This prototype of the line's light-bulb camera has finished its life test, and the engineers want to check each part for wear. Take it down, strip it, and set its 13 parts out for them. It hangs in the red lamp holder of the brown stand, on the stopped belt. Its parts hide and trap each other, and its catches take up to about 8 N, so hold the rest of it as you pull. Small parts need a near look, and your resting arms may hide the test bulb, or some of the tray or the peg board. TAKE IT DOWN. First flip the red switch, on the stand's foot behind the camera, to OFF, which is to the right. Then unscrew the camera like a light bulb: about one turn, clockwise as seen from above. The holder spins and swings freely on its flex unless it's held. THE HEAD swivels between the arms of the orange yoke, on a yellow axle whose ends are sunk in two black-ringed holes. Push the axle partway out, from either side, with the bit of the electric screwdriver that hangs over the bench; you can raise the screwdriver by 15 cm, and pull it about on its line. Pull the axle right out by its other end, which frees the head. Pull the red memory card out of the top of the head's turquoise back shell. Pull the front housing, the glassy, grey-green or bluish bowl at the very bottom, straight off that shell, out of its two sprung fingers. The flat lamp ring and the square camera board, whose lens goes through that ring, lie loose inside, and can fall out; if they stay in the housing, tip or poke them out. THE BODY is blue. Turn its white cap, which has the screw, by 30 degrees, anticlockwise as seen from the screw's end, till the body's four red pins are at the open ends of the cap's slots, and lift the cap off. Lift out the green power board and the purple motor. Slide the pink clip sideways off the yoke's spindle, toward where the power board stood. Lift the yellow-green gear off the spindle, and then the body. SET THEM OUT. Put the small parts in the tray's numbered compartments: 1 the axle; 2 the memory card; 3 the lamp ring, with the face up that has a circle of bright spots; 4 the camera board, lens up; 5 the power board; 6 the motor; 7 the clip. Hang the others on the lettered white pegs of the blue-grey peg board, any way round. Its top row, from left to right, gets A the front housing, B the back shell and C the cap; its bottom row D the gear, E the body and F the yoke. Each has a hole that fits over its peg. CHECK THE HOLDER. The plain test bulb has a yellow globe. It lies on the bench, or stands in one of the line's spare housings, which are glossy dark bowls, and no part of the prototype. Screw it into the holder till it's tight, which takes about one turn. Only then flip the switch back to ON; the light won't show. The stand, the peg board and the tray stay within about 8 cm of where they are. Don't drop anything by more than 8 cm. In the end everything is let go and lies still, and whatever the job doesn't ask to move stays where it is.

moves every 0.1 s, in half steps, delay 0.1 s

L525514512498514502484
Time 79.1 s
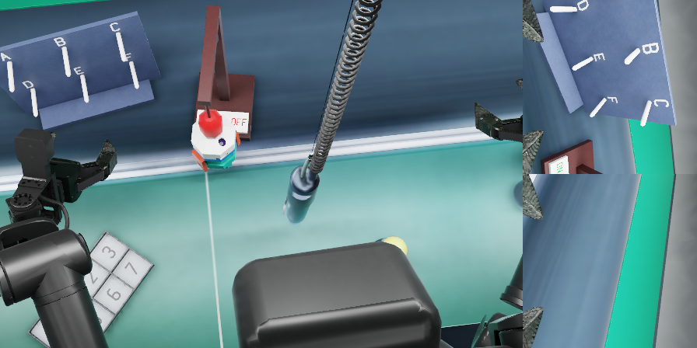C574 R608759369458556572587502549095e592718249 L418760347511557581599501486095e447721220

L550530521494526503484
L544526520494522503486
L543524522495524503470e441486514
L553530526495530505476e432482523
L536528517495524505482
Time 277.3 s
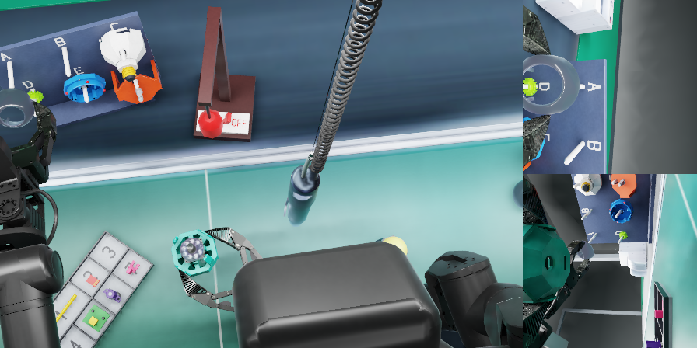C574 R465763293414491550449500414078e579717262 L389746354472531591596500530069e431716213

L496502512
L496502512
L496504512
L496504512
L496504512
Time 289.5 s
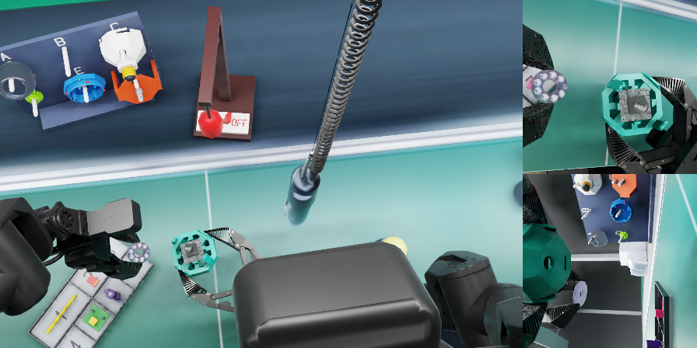C574 R465763293414491550450500414078e579717262 L443771290538593501519493402039e387669223

L452556511502498500500
L451552515
L449550515504498501500
L449548517504498499500
L456550512504498499500
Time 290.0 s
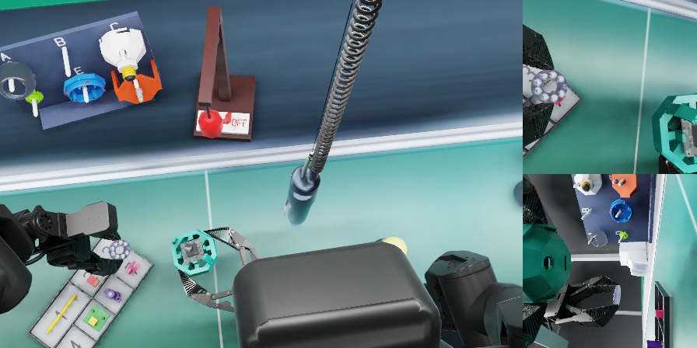C574 R465763293414491550450500414078e579717262 L431784294538592504519496402039e390675222

L467548507504498499500
L477540505
L481532507504500499500
L485524506
L489518505
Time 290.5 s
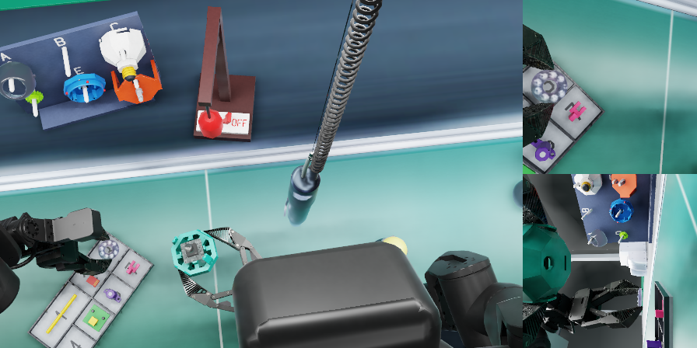C574 R465763293414491550450500414078e579717262 L424794295539592506519499402039e393682222

L495514505
L500514502
L502514500
L502514502
L501514504
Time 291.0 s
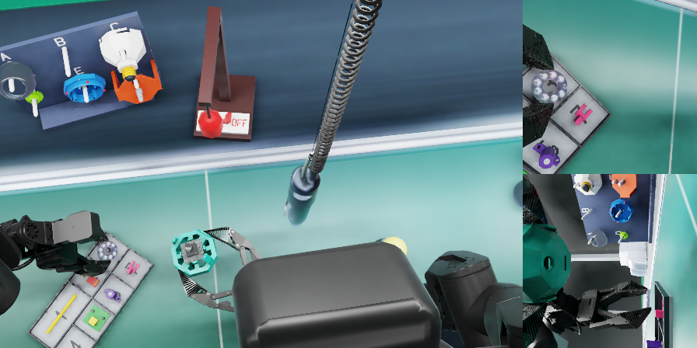C574 R465763293414491550450500414078e579717262 L423798295539592507519499402039e394685223

L502514502
L502508500500500500514
L502502502500500500508
L501500504502500500506
hold
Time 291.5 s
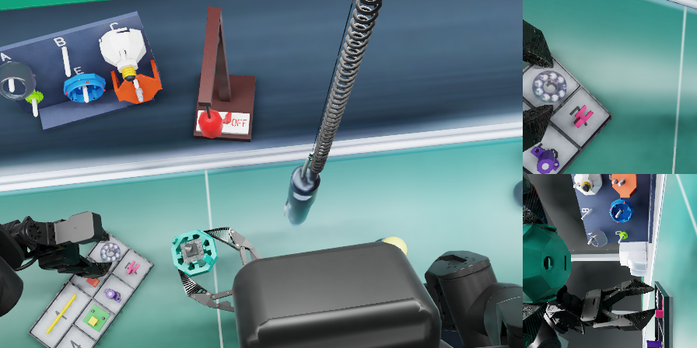C574 R465763293414491550450500414078e579717262 L423801295539592507519499402046e395686223

hold
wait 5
L494468497
L490438497
L504420499499500496496
L531416492497502492500
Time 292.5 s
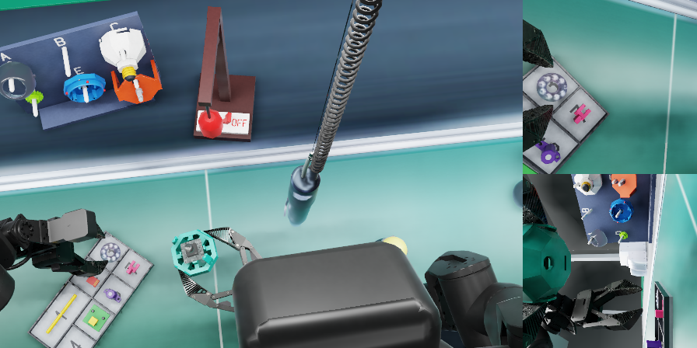C574 R465763293414491550450500414078e579717262 L423792295540591508520499402046e392680222

L552422487497502492489
L564430487499500492490
L571432484497498492487
L569432485497498494491
L568428489497498494495
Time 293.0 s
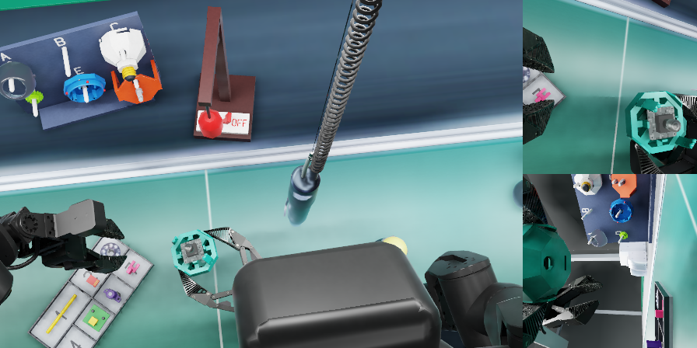C574 R465763293414491550450500414078e579717262 L438773293548588507521496402032e386665222

L566426489497498494500
L566428491499498494500
L568430491497496492500
L572434492497496490500
L575436496501496490500
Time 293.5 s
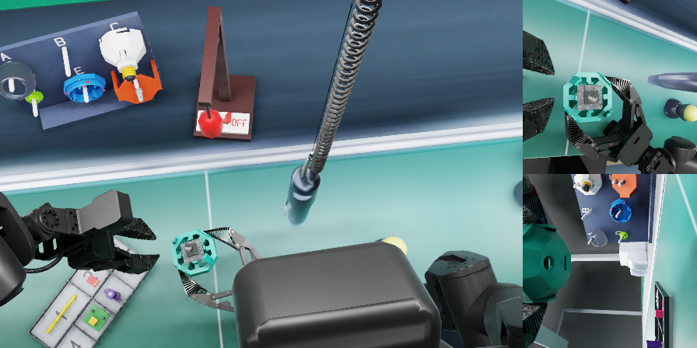C574 R465763293414491550450500414078e579717262 L456755290555584506525491404030e384652226

L545462498
L512488502
L497500504
hold
hold
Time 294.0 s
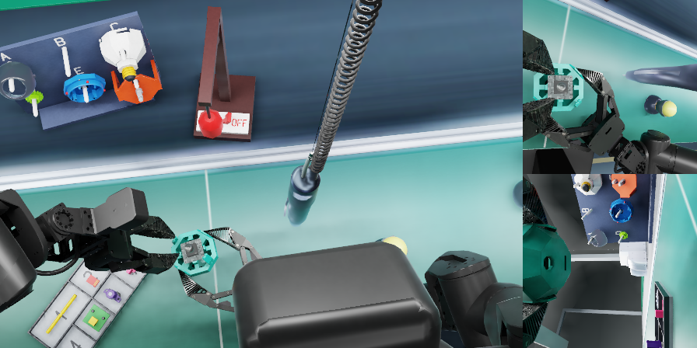C574 R465763293414491550450500414078e579717262 L464749290557582507526490404030e384651226

hold
L510518501500498498500
L522536499499496496500
L533540497497496495500
L532536500
L522518503
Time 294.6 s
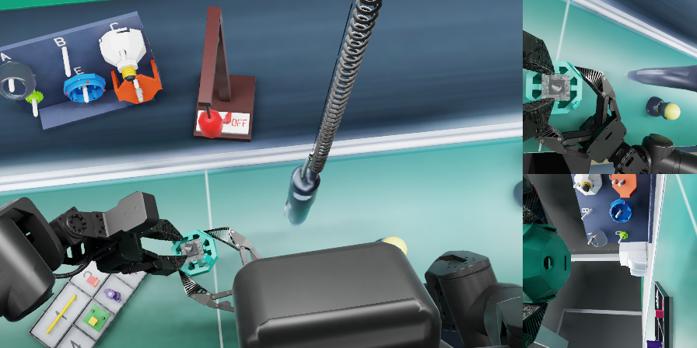C574 R465763293414491550450500414078e579717262 L468755290558581508528490404030e386664223

L508504501500500498479
L500500500500500500479
L500500500500500500484
L500500500500500500495
L500500500500500500495
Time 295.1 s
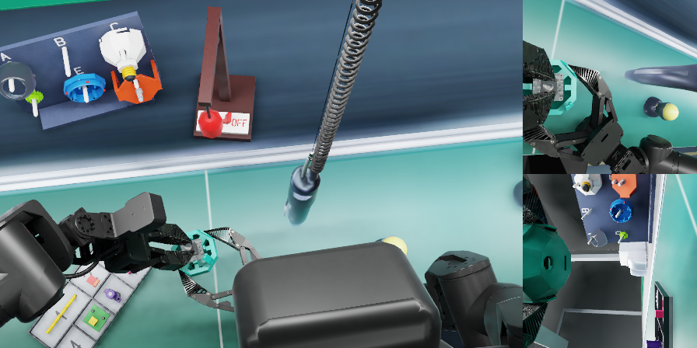C574 R465763293414491550450500414078e579717262 L470757290559581508528490405013e387668222

L500500500500500500495
L498482500
L496464501
L494458503
L494458503
L496476501
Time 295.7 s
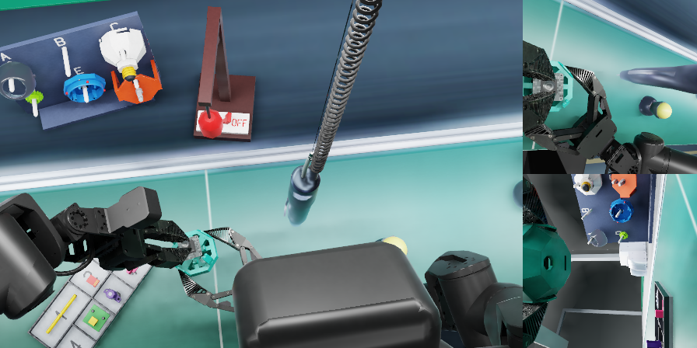C574 R465763293414491550450500414078e579717262 L469750290559580508528489405013e386663223

L498494502
hold
hold
hold
hold
L474502482495496505490
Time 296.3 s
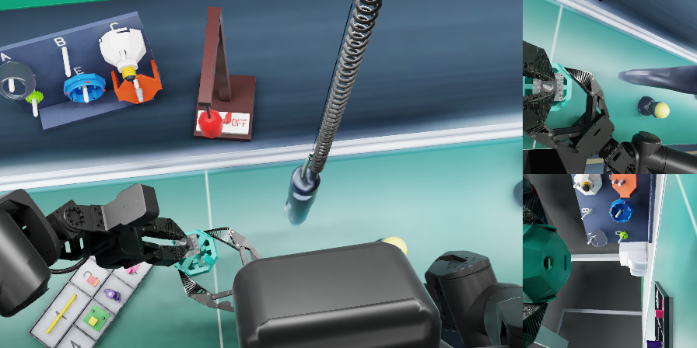C574 R465763293414491550450500414078e579717262 L469748291559581508528490405013e385659224

L448504466493492509490
L433510462492492515490
L433528456492488513490
L443534462499486510490
L445538462499486508490
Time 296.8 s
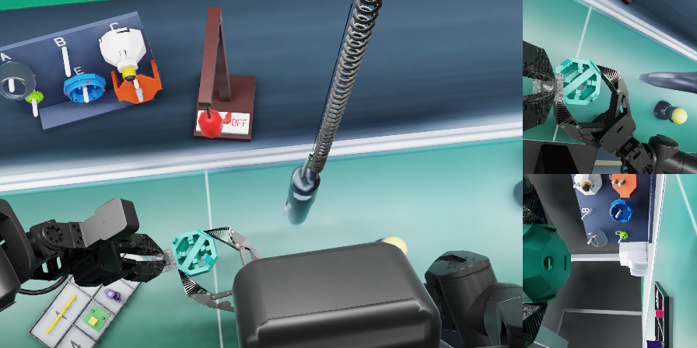C574 R465763293414491550450500414078e579717262 L457750284552585510536488408013e385633231

L448540465499486506490
L448546465499484504490
L450546465499484504490
L451548463499484504490
L451548461499484504490
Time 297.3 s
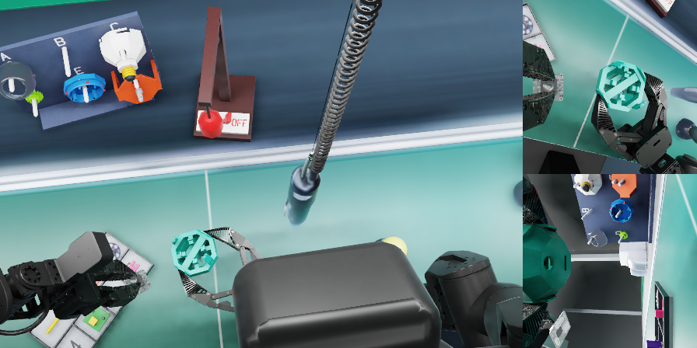C574 R465763293414491550450500414078e579717262 L445761276547587517549491413013e386630230

L453548461499484504490
L453546461500484502490
L451544459500482502490
L449544459499482504490
L450540457499482504490
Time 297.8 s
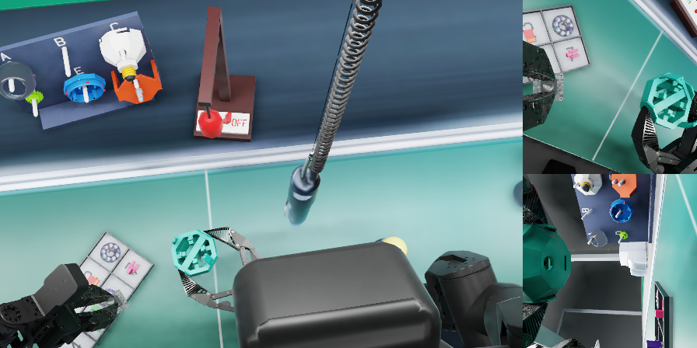C574 R465763293414491550450500414078e579717262 L433772267542587525561494421013e385634228

L447538458501482504490
L448538456499482504490
L448538456499482504490
L446538456499482504490
L446536454499482504490
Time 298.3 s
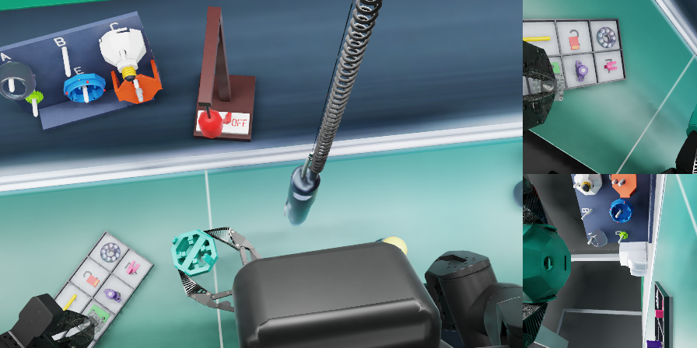C574 R465763293414491550450500414078e579717262 L420781258534588533573497432013e384640225

L455538461501484506490
L466540471503486508490
L475534478503488506490
L480528481501492504490
L482522483501494504490
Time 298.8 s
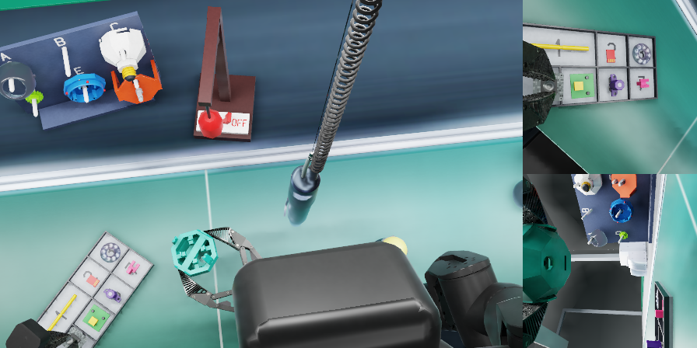C574 R465763293414491550450500414078e579717262 L411790251525589539581502442013e384648221

L488514488
L495514493
L496516497
L498516500
L498514500
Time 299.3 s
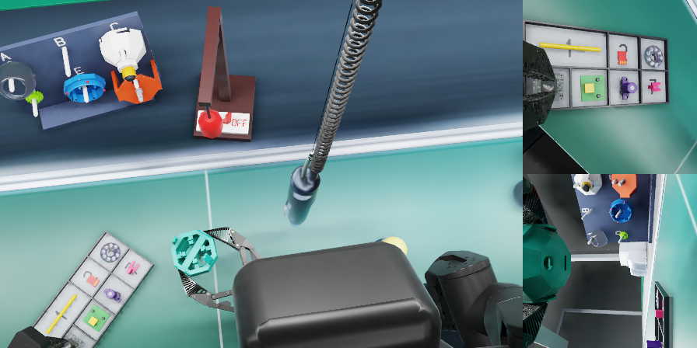C574 R465763293414491550450500414078e579717262 L409794249523589540582504443013e384652219

L500514502
L498514502
L497508504500498500516
L498502502500498500516
L500500502502500500513
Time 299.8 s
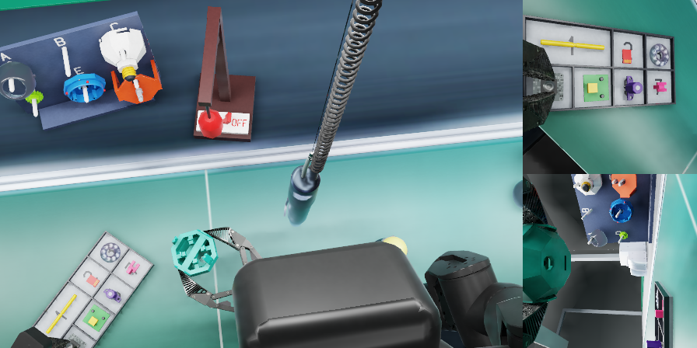C574 R465763293414491550450500414078e579717262 L409797249523589539583503444019e385655218

L500500502502500500506
hold
hold
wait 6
L497468495
L495438491
